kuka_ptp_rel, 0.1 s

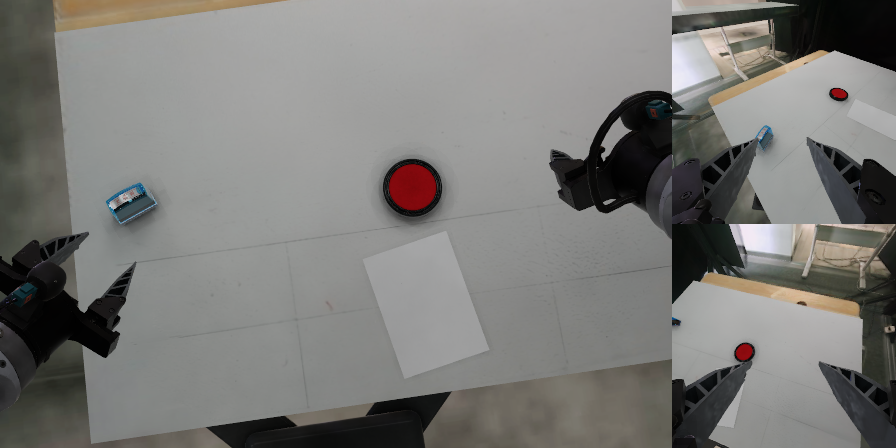R joints -68 -3 23 -117 83 15 -18, 354 -296 234, 55 16 -82, 27 -96 0, 78. L joints 119 -44 -79 -102 -22 10 -20, 322 194 158, 59 -50 -63, -65 -76 0, 57. Camera 139 -14 1141, 18 -3 -98, -15 -99 0

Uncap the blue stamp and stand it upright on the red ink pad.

L: PTP_REL {A1 -8.46, A2 -0.69, A3 4.60, A4 8.22, A5 2.94, A6 -3.33, A7 -6.95}
L: GRIP(56.4)
